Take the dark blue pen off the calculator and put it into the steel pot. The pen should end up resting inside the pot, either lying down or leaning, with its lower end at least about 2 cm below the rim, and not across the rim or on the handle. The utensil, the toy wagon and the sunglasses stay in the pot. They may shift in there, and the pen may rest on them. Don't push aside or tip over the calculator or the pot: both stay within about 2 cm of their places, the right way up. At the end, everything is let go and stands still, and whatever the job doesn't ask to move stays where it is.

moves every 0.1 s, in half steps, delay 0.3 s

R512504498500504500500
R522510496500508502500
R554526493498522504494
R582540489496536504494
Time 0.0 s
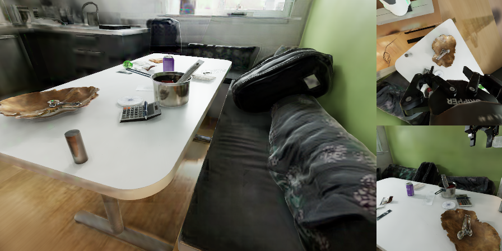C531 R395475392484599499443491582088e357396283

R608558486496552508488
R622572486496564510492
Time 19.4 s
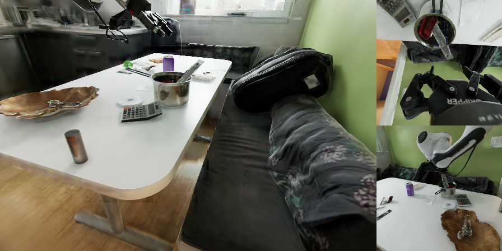C531 R480516443574565483523500597088e380444350

R502496504
R504496502
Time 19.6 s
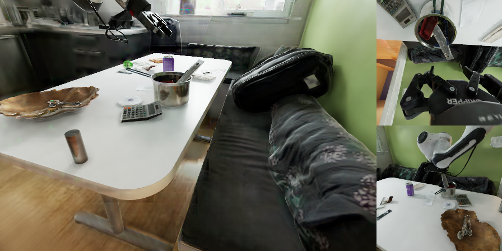C531 R480517443574565482523500597088e380444350

R502496502
R502498502
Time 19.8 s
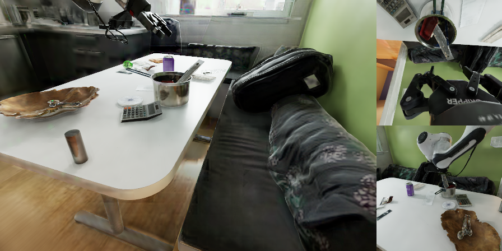C531 R480517443574565482523500597088e380444350

R502498504
hold
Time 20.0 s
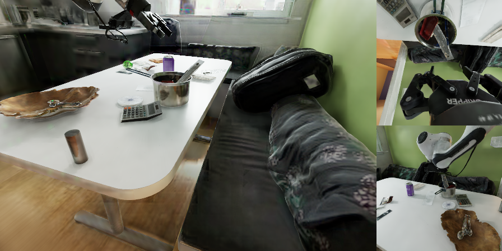C531 R480517443574565482523501597088e380444350

hold
hold
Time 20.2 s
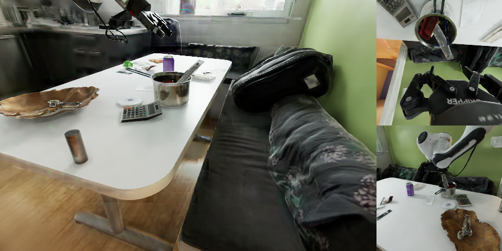C531 R480517443574565482523501597088e380444350

hold
hold
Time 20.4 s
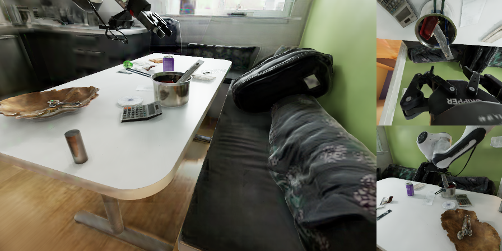C531 R480517443574565482523501597088e380444350

hold
hold
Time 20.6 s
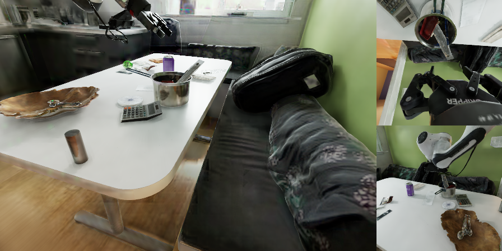C531 R480517443574565482523501597088e380444350

hold
hold
